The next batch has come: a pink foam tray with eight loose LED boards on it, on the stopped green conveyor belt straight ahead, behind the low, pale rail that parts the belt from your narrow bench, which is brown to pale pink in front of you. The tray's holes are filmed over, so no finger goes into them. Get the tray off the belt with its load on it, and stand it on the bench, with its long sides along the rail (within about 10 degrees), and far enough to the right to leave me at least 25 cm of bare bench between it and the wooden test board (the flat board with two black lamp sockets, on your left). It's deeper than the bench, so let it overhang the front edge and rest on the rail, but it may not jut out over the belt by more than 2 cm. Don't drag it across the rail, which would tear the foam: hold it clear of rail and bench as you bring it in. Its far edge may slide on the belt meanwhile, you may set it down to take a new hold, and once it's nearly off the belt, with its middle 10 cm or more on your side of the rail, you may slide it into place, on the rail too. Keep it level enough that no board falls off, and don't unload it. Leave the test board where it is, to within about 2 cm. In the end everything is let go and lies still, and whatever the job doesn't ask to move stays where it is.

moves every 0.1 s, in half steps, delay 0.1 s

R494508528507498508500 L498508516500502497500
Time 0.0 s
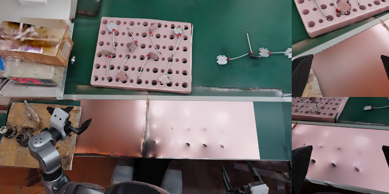C575 R568675236481530594598507517083e541676173 L436677280545560566585495447082e421673219

R489514557514496515500 L496514532499502494500
R489516557514496515500 L497514533
R487520558511494516500 L499518534501502496500
R483522565511494516500 L498518539501502496500
R484520568511492516500 L497516540500502493500e501496518
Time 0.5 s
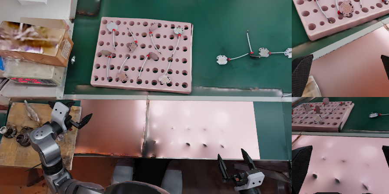C575 R566678249476517595596516522083e542681180 L436680287549558566584490446082e422673223

R481522568508492516500 L497518540499500494500e501494518
R478522571508494516500 L500516543500500493500
R476522575508494516500 L502514544503498492500
R473522575505494514500 L500516543503498492500
R472522577503494512500 L500518543503496492500
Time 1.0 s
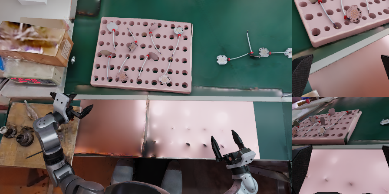C575 R562682265470507595592527527083e542685192 L435684296551555566584485448082e423673228

R469520577503494512500 L498518546503496492500
R477514550502496507500 L500510530504496495500
R476514552501498506500 L499510532504496495500
R472512564501498506500 L499512537505494494500
R465514579500496507500 L501514546503492492500
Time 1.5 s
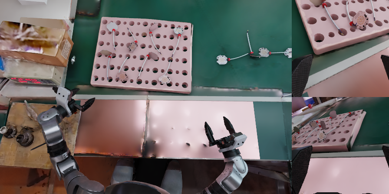C575 R558686276469505595590534528083e541686200 L435688303552551569585481451082e426674232

R472510554499496504500 L500510530502496497500
R470512553498496503500 L501510531504494495500
R466510562498498503500 L501512538505492494500
R459512577498498503500 L502512547506488492500
R456516577495498504500 L501516546506486492500
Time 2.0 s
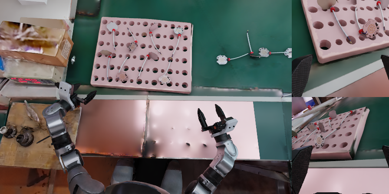C575 R552691291469506595588540526083e539685212 L434692312549547573587475457082e430674238

R456518577493500502500 L502518547506486492500
R458516571492500501500 L501514546506486492500
R458518569490502497500 L500516543504484491500
R460516563490502497500 L503516540504482491500
R462512557491500496500 L505514536503484492500
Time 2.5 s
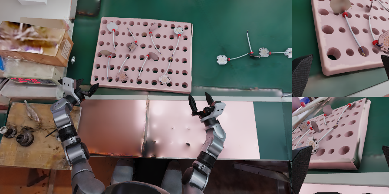C575 R546697304472513595588544520083e537683221 L434698320544543579589469468082e434674243

R470504543495500496500 L503506530505488496500
R473502535494500495500 L503504525504490498500
R476500532494500495500 L506502522503492500500
R476496532495500496500 L507500523503492500500
R477496527498498496500 L507498520503494500500
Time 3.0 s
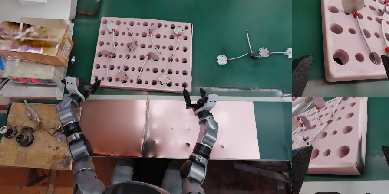C575 R542702312476523594588546512083e535680228 L434704324536543583591465478082e437673246

R479492524499498494500 L508496519503494500500
R483488522 L508492516
R483484522501498496500 L510490517504498501500
R482484524 L507490518504498501500
R482484524501498496500 L507490518504496501500
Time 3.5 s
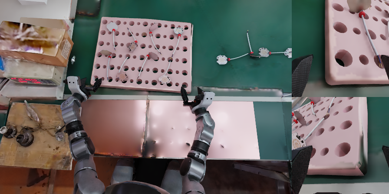C575 R541705313477526594589546509083e535678230 L434706326533543584592464483082e439673247

R484484521 L508490516
R490478517504498495500 L508484513
R488476516505496496500 L508482513506502502500
R488474516506496495500 L508480513506502502500
R488472516508496496500 L507482510506502502500
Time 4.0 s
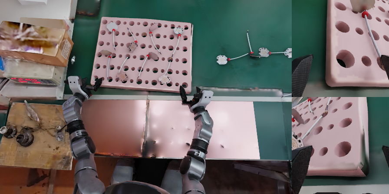C575 R540706314478529593589545507083e535677231 L434707327531543585592463485082e439672248

R489474514507496498500 L507480510506502502500
R490480510505496496500 L506484509506502502500
R492486507 L505492506
R496490505 L503496502
R499496502
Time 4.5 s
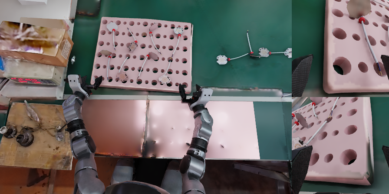C575 R539703316477526594589544510083e534677232 L435704328531541586592464484082e440672248

R500500500
hold
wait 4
R496520512486508499500 L508514513496490499500
R492538527473516499500 L515528526493482500500
R487544523467516500500 L520532523491482498500
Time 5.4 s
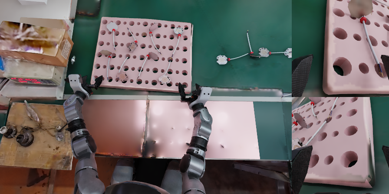C575 R538704319480532593590543504083e534675234 L437706330527543586593464489082e441672249

R487546508469512501500 L516530509490488497500
R478532499479504504500 L524520501492498491500
R460520497484496508500 L536508499494506488500
R451510495489490514500 L546506495498510486500
R436508492491484518500 L559506492499514482500
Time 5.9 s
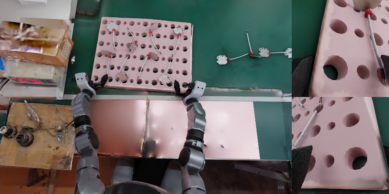C575 R535709321485545588590544493083e533670239 L439710331524546585592461495083e443670251

R439494491497478520500 L555494494506516482500
R442478491502474524500 L552480494511518478500
R448458483508468526500 L548460486523524477500
R454442478513466525500 L550444477529530475500
R464446465512466527500 L555446454529536472500
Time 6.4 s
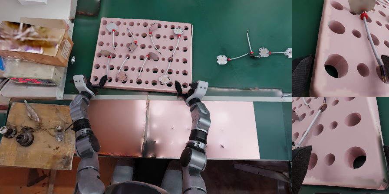C575 R535705318474542587587550502084e535671237 L439706328531536588590458486083e442674247

R470452457509468527500 L557452435526540469500
R468464463507474523500 L553460447519534474500
R466470462506476522500 L552464444517534475500
R471474455505476524500 L554468433515536474500
R479476449502474524500 L554470418515540474500
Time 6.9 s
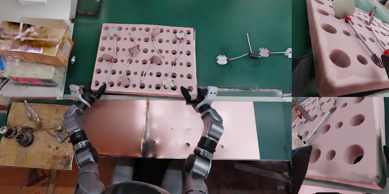C575 R541699309463538585583555511084e539676231 L443701315550522584580452465083e441681237

R480476447503476522500 L554468415512540474500
R480476447501478521500 L551468416511538476500
R481476446501480521500 L550468415511536476500
R473478459503480520500 L544470435509530479500
R474480458503482520500 L542472434507530480500
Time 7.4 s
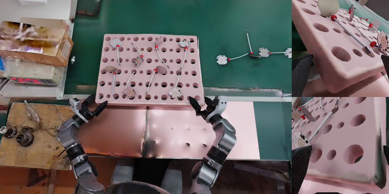C575 R547697299457538582580558515084e545678225 L447698299566513574568447449083e439685225

R478482453501482518500 L542472424506532479500
R484484445498482519500 L545470411507536478500
R477484460498484519500 L538472436506528479500
R477490460497486518500 L538476436502528481500
R482498451494486518500 L540482425497530480500e483492452
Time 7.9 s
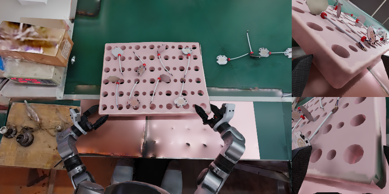C575 R551696291455540580580557516084e549678220 L450696286576510565558444440083e437686217

R481500453493486520500 L538484426496530482500e479490451
R477510465491490518500 L537490445493524482500
R471518473490492517500 L533498460491520486500
R467522480488492516500 L527506471487518490500
R465522486489492514500 L524506481488516493500
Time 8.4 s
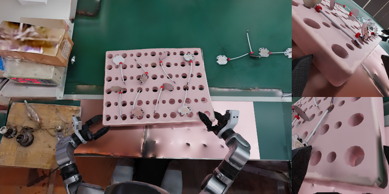C575 R555698284456546577581557512084e552678216 L453698276582513555550438439083e433684210

R479516491490494510500 L511504488491514498500e476486502
R492510494494498505500 L500502493494512501500e471482505
R504506498494502501500 L490496497499512502500
R519502502495506496500 L480494500499508504500
R523498510498506496500 L480492523502506507500
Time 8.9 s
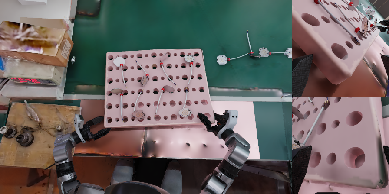C575 R555701284457552574583556508084e552678217 L454700274587521545547437438083e428680214

R526496515500508493500 L482496544506504512500
R527494521503508492500 L484506564507500518500
R522494524504508495500 L484510568506498519500e490478560
R516498515502506497500 L484510548502496514500e490480540
R513500512501506498500 L484512541502496514500
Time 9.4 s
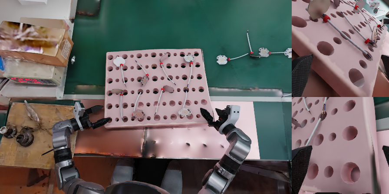C575 R558700289461552576585552507084e552676220 L453699286586528543551447432083e427678224

R510500513501506498500 L487508540503496512500
R506500515 L482506544504494515500
R507500510 L482510534502494514500
R506502509 L484510528500496513500
R505504506 L485508524500496510500
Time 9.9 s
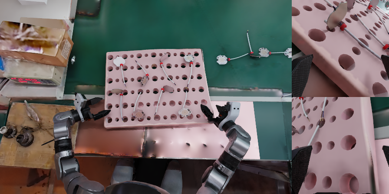C575 R558699292463552577586551507084e552675222 L452700294583535543556454431083e427675231

R504504505 L484508521500496510500
R502504504502504501500 L485506516500496507500
R504504505 L486504515501496506500
R505502504 L486504515501496506500
R508502503 L488504516502496507500
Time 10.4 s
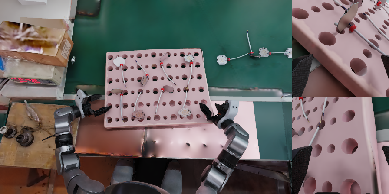C575 R557700293463552577586551507084e551675223 L451702298581540543558457431083e428673235

R505502504 L488504516501496506500
R506502502 L489502512
R507502500 L488500506
R507500500 L489498502e490492497
R506500499 L490496503
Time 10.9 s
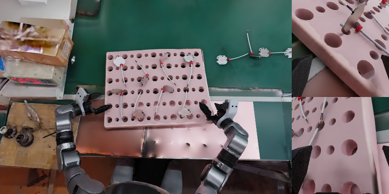C575 R557700294463551577586551507084e551675224 L451703300579543543560459431083e428673237

R507500498 L492494504
R506500499 L493496502
R504500498 L492494504
L496494502
L497498500
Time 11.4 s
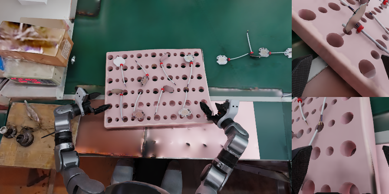C575 R558700294464551578586552506084e551675224 L450703300579542544560459431083e427672237

hold
hold
hold
hold
R492516504496504505500 L514514508500506507500
R484532511492506507500 L528528516500512513500
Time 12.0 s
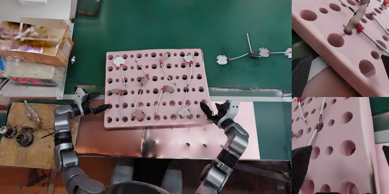C575 R558700294464551578585552505084e551675224 L450703300579542544560459431083e427672237

R467526510495500516500 L537528508498520513500
R455506506500492520500 L539520492496524509500
R448490503505486524500 L540510483502528511500
R430486502508480529500 L550506477506534512500
R433472502514478528500 L549492479513532512500
